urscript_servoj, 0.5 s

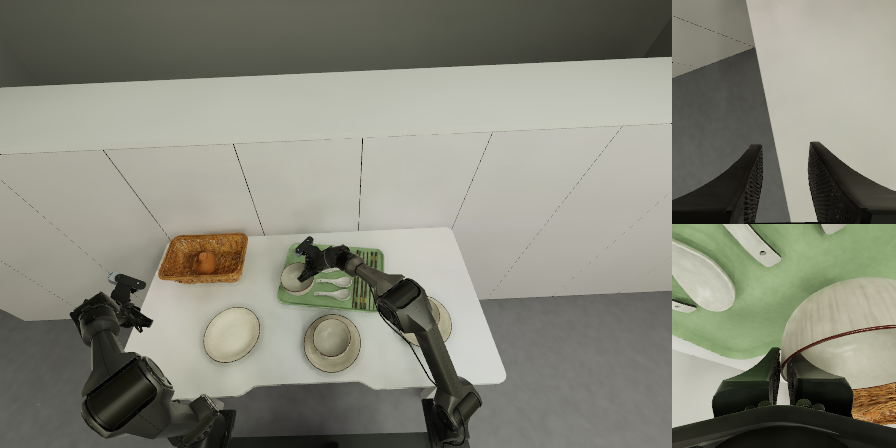R joints 36 133 -102 19 29 -29, 460 61 87, 36 46 -81, -76 65 4, 5. L joints 46 80 -56 -2 40 62, 257 548 209, 37 34 -87, -22 -88 -43, 26. Camera -115 -40 987, 65 0 -76, -4 -100 -3
servoj([0.6200, 2.3252, -1.7864, 0.3290, 0.5111, -0.4983]) # right
rq_move(241) # right
servoj([0.7998, 1.4004, -0.9803, -0.0373, 0.6922, 1.0839]) # left
rq_move(189) # left

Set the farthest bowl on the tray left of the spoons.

servoj([0.6040, 2.3294, -1.7801, 0.3724, 0.4778, -0.5343]) # right
rq_move(255) # right
